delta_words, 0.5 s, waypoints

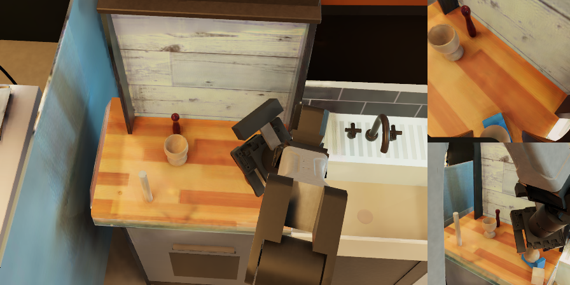R 96 971 472, -41 76 50, 76 -2 65, 66. Camera 1017, 0 88 48, 100 0 0

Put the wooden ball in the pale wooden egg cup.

R left 1 down 5 near 6 tipnear 1 close 1
